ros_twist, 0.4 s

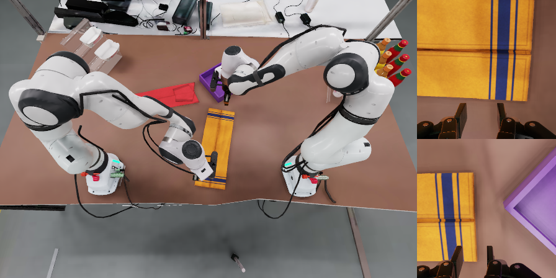R 376 -136 95, -9 0 -100, 98 -18 -9, 32. L -27 23 83, 2 -3 -100, -99 10 -2, 36. Camera -245 -20 1088, 36 -1 -93, 1 -100 1

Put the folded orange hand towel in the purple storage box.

right_twist: {linear: {x: -0.008, y: 0.005, z: -0.058}, angular: {x: -0.01, y: 0.01, z: 0.02}}
right_gripper: {position: 0.032}
left_twist: {linear: {x: -0.107, y: -0.045, z: -0.004}, angular: {x: 0.01, y: -0.12, z: -0.06}}
left_gripper: {position: 0.036}
